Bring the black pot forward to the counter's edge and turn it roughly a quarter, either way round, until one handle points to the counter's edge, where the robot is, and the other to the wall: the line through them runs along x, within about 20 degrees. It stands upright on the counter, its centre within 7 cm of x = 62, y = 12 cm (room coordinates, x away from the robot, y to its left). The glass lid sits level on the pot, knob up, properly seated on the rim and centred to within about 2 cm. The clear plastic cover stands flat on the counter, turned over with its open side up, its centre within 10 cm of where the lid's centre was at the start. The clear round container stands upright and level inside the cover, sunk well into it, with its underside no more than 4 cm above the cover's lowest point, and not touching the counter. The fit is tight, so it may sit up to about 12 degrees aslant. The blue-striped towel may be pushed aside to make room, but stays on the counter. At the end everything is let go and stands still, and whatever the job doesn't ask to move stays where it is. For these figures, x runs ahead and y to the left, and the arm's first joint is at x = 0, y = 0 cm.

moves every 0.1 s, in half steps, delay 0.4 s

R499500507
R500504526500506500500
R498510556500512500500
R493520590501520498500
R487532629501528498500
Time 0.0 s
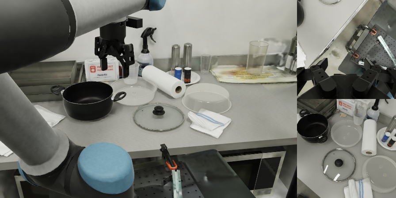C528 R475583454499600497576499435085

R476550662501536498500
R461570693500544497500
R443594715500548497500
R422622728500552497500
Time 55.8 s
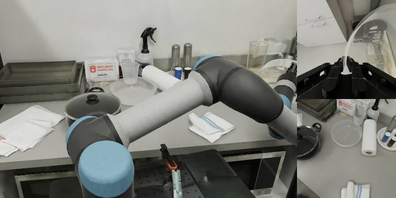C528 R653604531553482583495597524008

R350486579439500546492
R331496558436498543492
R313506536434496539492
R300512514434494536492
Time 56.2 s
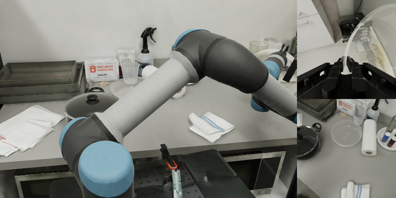C528 R645597546556509583475597507008

R293518494434490534492
R291522474435490532492
R294524458436488528492
R304524446441488524492
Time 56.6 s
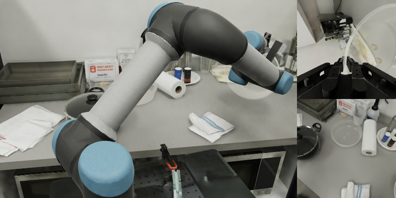C528 R626596554551539577458589482008

R318524439445486520492
R336520435452488518492
R360518437457488514492
R388514444467490512492
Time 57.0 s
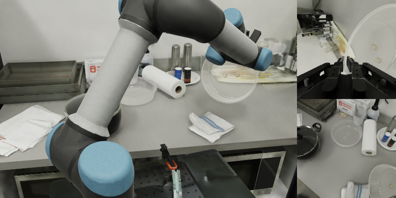C528 R602598553541565564448574458008

R421512458475492508492
R448508473485496506492
R471506484490498502492
R484506492
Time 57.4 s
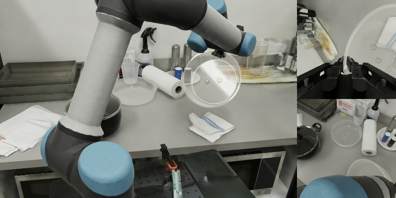C528 R581600545533580551445560441008

R493504496
R497504497
R498504499
hold
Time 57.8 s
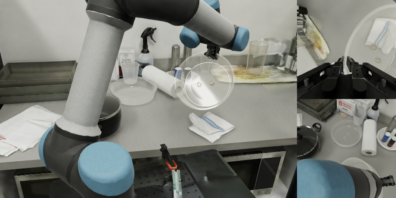C528 R574600542529584545445554436008

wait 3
R497508503500500503492
R490526515494500508492
R479552532486500517492
R462586549477500525492
R444618565466502535492
R424646574459502541492
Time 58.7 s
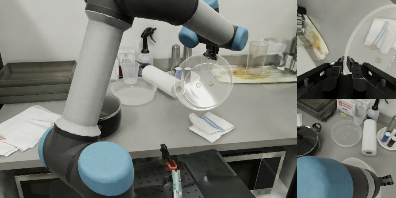C528 R573601541529585544445553435008

R402666575449504546492
R383678570441504547492
R368682557436504546492
R358680544433504544492
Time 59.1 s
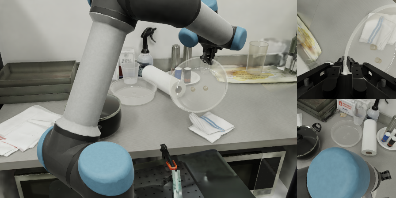C528 R569610546521591537441542431008

R355668529434504539492
R358652516435504535492
R370630504440504529492
R389606497451502522492
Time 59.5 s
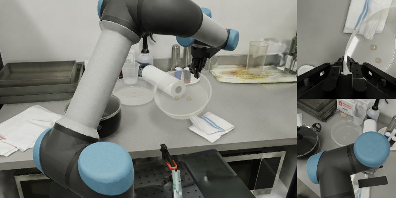C528 R556631554502599514435512425008

R417576494463502516492
R447550495477502509492
R470530496486500504492
R486516499493500502492
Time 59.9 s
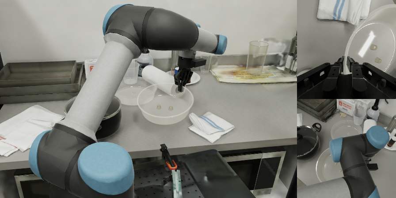C528 R539650557487598488434482427008

R494508501
R497506503
R500504503
R500502503
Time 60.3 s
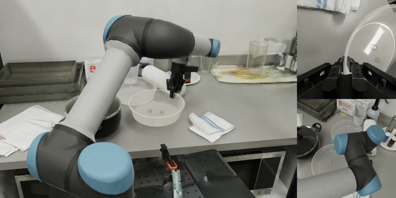C528 R531657556482595476435470430008

hold
hold
hold
hold
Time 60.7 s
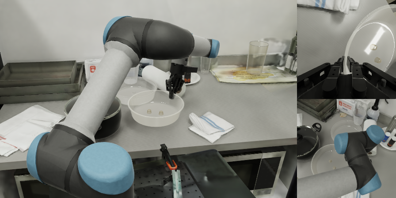C528 R530657556482595475435469430008

R500512500
R500524500
R502536501
R500544500
R501550498501498498492
R500544497
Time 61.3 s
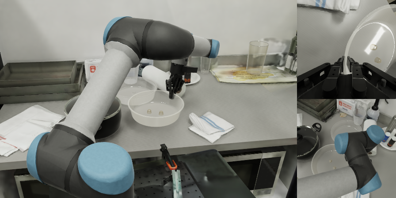C528 R530658556482595475435469430008

R500540497
R500534497
R500526497500498500530
R500518497500500500530
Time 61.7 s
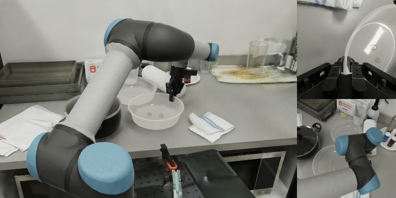C528 R531662556482595475435470430008

R497512497499500502530
R497508497499500502530
R497506497499500502521
R498504499500500500506
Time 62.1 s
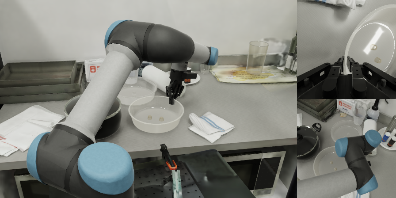C528 R531666557483596476435471430008

hold
hold
hold
hold
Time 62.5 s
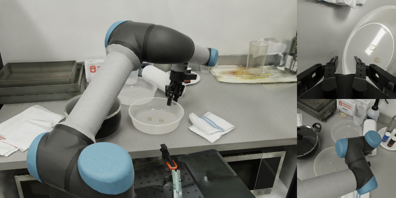C528 R531667556483595475435470430038

hold
hold
hold
R503486503
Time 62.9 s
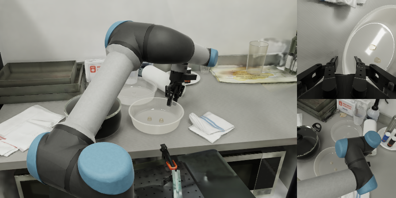C528 R530667556483595476435470430038

R505474504
R508462506
R510454510
R511448512
R513446513
R512450510
R514450511
R514450511
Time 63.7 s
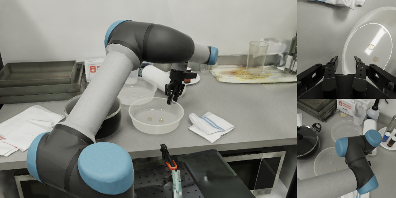C528 R531664557483595475435470430038

R514460509
R511470506
R510478503
R509486502
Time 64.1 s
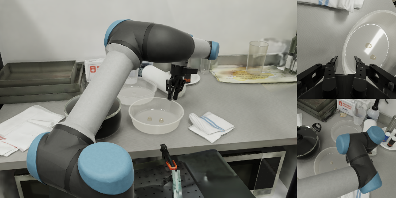C528 R531659558483595475435470430038

R509488502
R509490502
R507492501
R504494501
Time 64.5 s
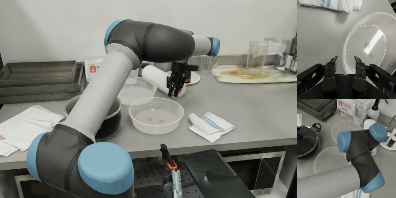C528 R532656559483595475435470430038

R503496500
hold
hold
hold
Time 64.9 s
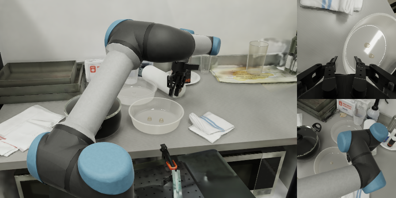C528 R533655559483595476435470430038

hold
hold
hold
hold
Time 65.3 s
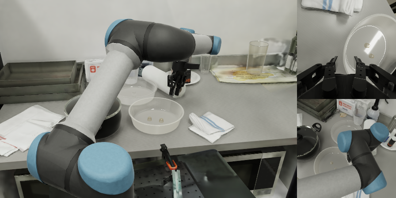C528 R533655559483595476435471430038

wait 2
R495504503502498501500
R480506512506494499500
R458510523511486496500
R430514535519478492500
R402516547527468489500
R376518554533462485500
R352516555540456483500
R334512551542452483500
R322506543545448483500
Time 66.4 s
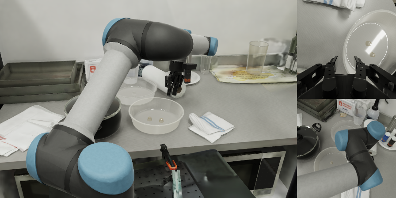C528 R529656561485597479438474426038

R317500531546448481500
R319494519544450481500
R327490509542454483500
R345486500537458484500
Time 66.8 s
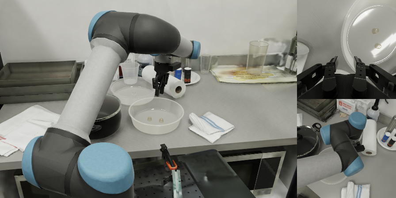C528 R513658567494600492451490413038

R370486494531466487500
R403488493523474491500
R435490494515484494500
R463494495508490496500
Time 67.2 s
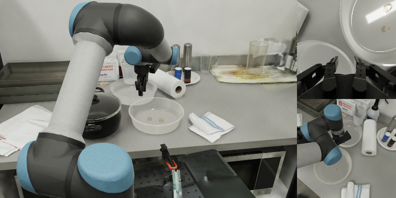C528 R492658571501599510470510405038

R478496498504494498500
R488498498
R493500499
R496500499
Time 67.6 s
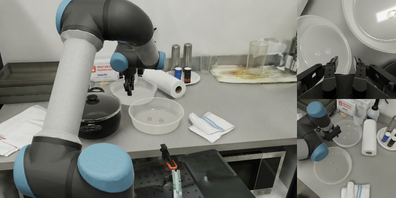C528 R479656570504598521482522404038

hold
hold
hold
hold
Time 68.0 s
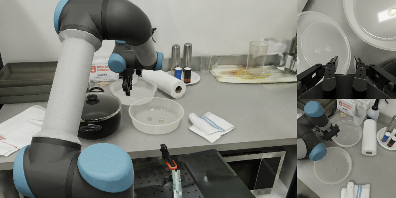C528 R478656570504597522483523404038

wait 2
R500512500
R500524500
R500536500
R500546500
R501552498
R501556498
R500558497
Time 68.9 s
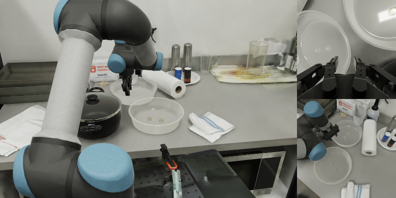C528 R477656570504597523484523404038

R500550497
R500542497
R500534497
R500526497
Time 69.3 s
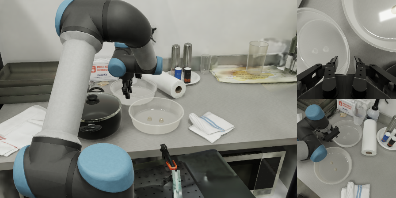C528 R477661570504597523484523404038

R500520497499500502462
R500516497499500502462
R500514497499500502462
R500512497
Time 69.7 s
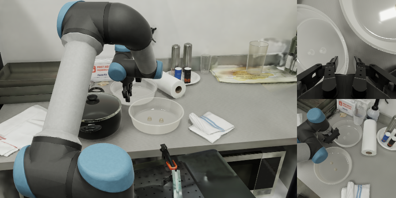C528 R477665570504597523484524404038

R501512498500502500475
R503510497500502500488
R503508497498502499490
R503508497497500500490
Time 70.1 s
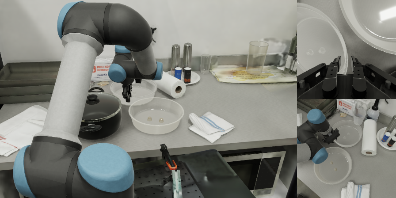C528 R477666570504597523484523404018

R501508496497500500490
R501508496
R501508496
R501508496
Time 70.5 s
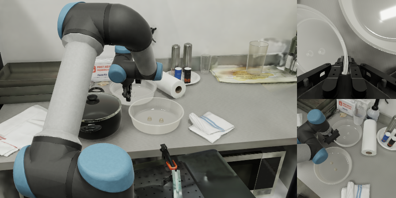C528 R477667570504597524484524404010

R501508496
R502496494
R504484493
R503472490
R505462488
R505452491
R506446492
R506444492
R507446495
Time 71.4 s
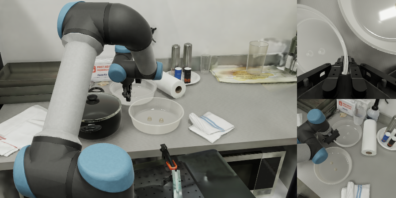C528 R477666569504597523484523404010

R507446495
R507444495
R505442494
R506440492
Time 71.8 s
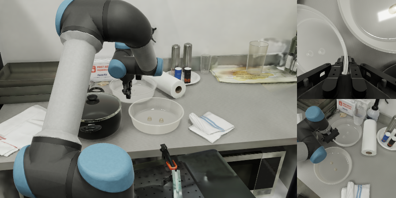C528 R477661568504597522484522404010

R506440492
R506440492
R507444495
R505456497
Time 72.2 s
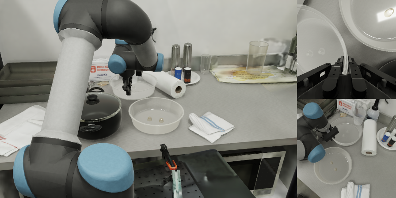C528 R478656567504597522484522404010

R504468498
R504476498
R503482500
R503486500
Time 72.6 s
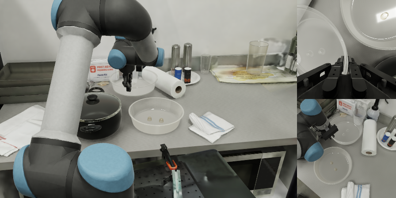C528 R478650566504597522484522404010

R503492500
hold
hold
hold
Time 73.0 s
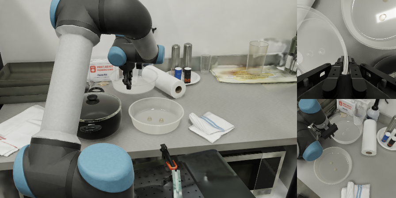C528 R478647566504597522484522404010

R499504502
R499504502
hold
hold
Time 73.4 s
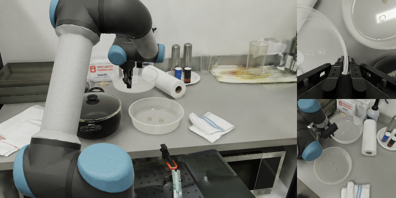C528 R479646566504597522484523404010

hold
hold
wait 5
R508498494
R530496470
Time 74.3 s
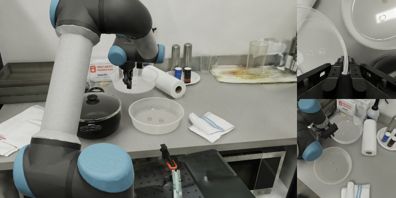C528 R479647566504597522484523404010

R562494434500496500490
R594492388500494500490
R621492343500492500490
R634494302499490502490
R633496271499488502490
R601498314499490502490
R586500304500490500490
